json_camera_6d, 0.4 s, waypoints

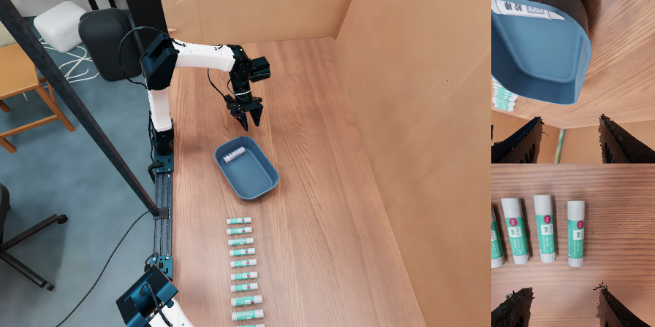R 6 518 752, 4 47 88, 10 88 -47, 44. L 19 -130 1105, 23 89 41, 82 -40 42, 42. Camera 1034, -1 -50 -87
{"right": {"position": [0.006, 0.518, 0.752], "rotation": [0.994, -0.106, 0.016, 0.101, 0.876, -0.472], "gripper": 0.044}, "left": {"position": [0.019, -0.130, 1.105], "rotation": [-0.533, -0.237, 0.812, 0.816, -0.399, 0.419], "gripper": 0.042}}

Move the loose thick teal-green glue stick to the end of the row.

{"right": {"position": [0.010, 0.518, 0.747], "rotation": [0.994, -0.110, 0.003, 0.098, 0.873, -0.478], "gripper": 0.045}, "left": {"position": [0.020, -0.132, 1.099], "rotation": [-0.519, -0.225, 0.824, 0.821, -0.401, 0.407], "gripper": 0.042}}
